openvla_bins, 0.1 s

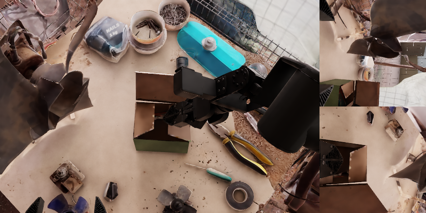R 24 24 742, -59 28 76, 2 -93 36, 0. L -177 168 633, 0 -81 59, 100 -1 -1, 108. Camera 831, 0 -36 -93

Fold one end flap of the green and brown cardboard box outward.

128 128 128 128 128 128 0 128 128 128 128 128 128 255
